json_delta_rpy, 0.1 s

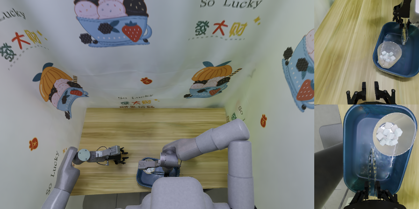R 209 23 121, -8 5 -100, 99 -12 -9, 16. L 315 248 153, 14 -74 -66, -99 -12 -7, 19. Camera 35 55 1272, 47 0 -88, -5 -100 -2

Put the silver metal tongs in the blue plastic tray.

{"right": {"position": {"x": -0.3, "y": 10.2, "z": -13.8}, "rotation": {"roll": 0.3, "pitch": 0.0, "yaw": 1.0}, "grip": 0.03}, "left": {"grip": 0.28}}
